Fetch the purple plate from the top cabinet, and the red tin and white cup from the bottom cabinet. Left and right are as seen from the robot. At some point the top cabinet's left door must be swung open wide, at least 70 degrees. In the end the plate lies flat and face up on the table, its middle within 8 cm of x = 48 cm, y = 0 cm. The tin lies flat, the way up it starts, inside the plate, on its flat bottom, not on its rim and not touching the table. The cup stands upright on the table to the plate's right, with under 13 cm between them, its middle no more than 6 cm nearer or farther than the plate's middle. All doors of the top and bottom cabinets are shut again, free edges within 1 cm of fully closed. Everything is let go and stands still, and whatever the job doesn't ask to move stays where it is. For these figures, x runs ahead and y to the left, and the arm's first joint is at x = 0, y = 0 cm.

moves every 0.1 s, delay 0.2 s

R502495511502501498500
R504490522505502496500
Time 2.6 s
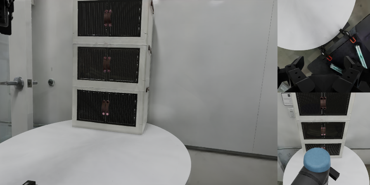C506 R420478336498600499561500421085

R508482541509503492500
R511477553512504489500
R513472563514504487500
R513471565514505487500
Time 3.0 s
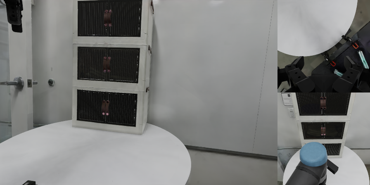C506 R423472349507599509559503419085

R513471567515505487500
R513471567515505487500
R513471566515504487500
R513470566514505487500
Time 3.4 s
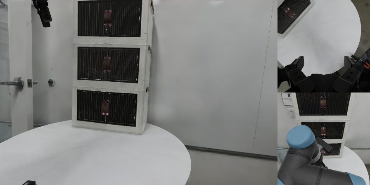C506 R428461374525593527555510417085

R512471566514505487500
R512471567514505486500
R513471566515505486500
R513471567515505487500
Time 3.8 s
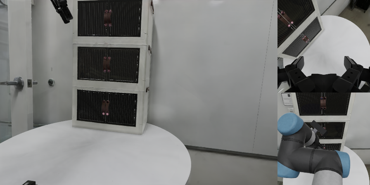C506 R433449398542581542552516416085

R513471566515505487500
R512472567514504487500
R512472566514505487500
R512472567514505487500
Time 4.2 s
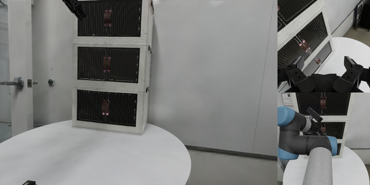C506 R438437423558562553550524417085

R512473563514505487500
R511474561513504487500
R508481547510503491500
R506488535507502493500
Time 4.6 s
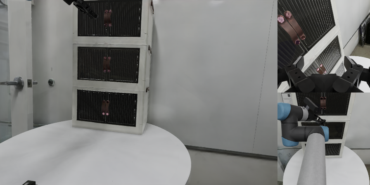C506 R443426446570541558549531419085

R503496516503501497500
R500501507
R499503501
R499502501
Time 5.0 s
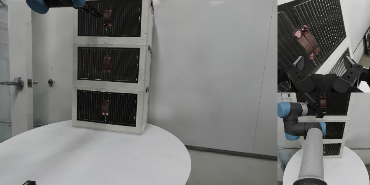C506 R444422455573533559550534420085

R499502501
R499503500
R499503500
R500502500
hold
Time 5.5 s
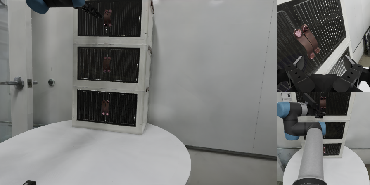C506 R444422455573533559550533420085

hold
R504501506
R508501512
R512501516
R513500516499501500500
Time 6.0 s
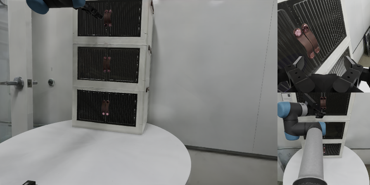C506 R445423457573533559550533420085

R513500512
R512500509
R511500503
R510500501
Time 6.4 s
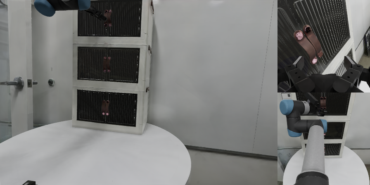C506 R449423462574534559549532419085

R509500499
R509499499
R506499499
R504499499
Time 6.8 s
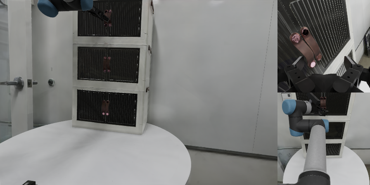C506 R451423462574534559549532419085

R503499499
R503499499
R502499499
hold
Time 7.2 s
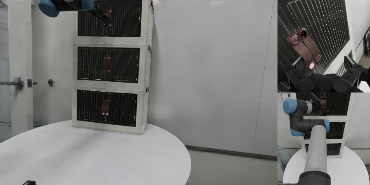C506 R452423462574534559549532419085

hold
R499499493
R497499486
R491498475
R486497469
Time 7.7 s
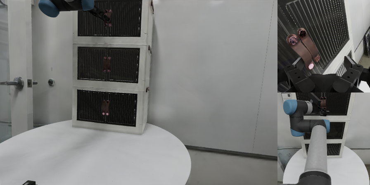C506 R452423460574534559549532419085

R481497466
R479497467
R479497472
R480497476
